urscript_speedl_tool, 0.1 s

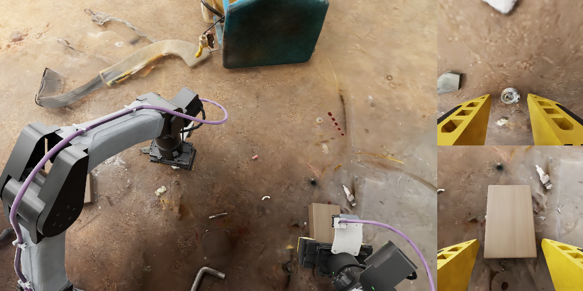R 254 718 106, 4 81 59, 100 1 -9, 92. L -114 727 314, -1 100 0, 97 1 -23, 51. Camera 744, 0 89 45, 100 0 0

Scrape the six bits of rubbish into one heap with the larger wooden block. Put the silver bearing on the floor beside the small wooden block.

speedl(in_tool([0.000, 0.000, 0.000, 0.00, 0.00, 0.00]), a=5) # right
rq_move(117) # right
speedl(in_tool([0.000, 0.000, 0.000, -0.01, -0.08, -0.01]), a=5) # left
rq_move(230) # left
